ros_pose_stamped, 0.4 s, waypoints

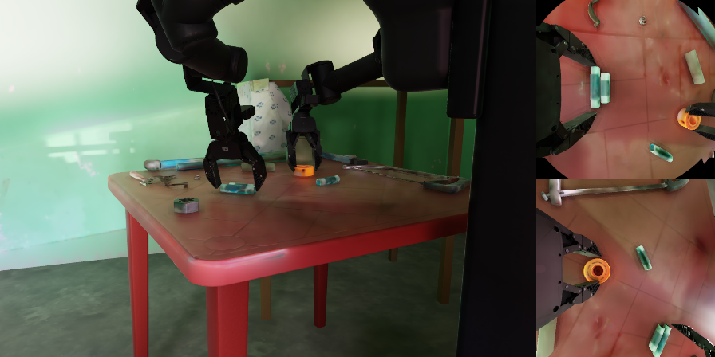R 408 -315 21, -25 24 -94, 70 71 0, 58. L 420 -24 3, 8 -33 -94, -96 -26 1, 105. Camera -271 818 257, 57 -80 -20, -81 -58 0
right_pose: {position: {x: 0.4083, y: -0.3145, z: 0.0208}, orientation: {x: -0.374, y: -0.911, z: -0.067, w: 0.162}}
right_gripper: {position: 0.0577}
left_pose: {position: {x: 0.4198, y: -0.0238, z: 0.0026}, orientation: {x: 0.783, y: -0.597, z: 0.133, w: 0.110}}
left_gripper: {position: 0.1055}

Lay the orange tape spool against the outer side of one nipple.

right_pose: {position: {x: 0.4186, y: -0.2670, z: 0.0628}, orientation: {x: -0.428, y: -0.887, z: -0.078, w: 0.157}}
right_gripper: {position: 0.0165}
left_pose: {position: {x: 0.4220, y: 0.0071, z: 0.0635}, orientation: {x: 0.809, y: -0.561, z: 0.143, w: 0.101}}
left_gripper: {position: 0.0828}
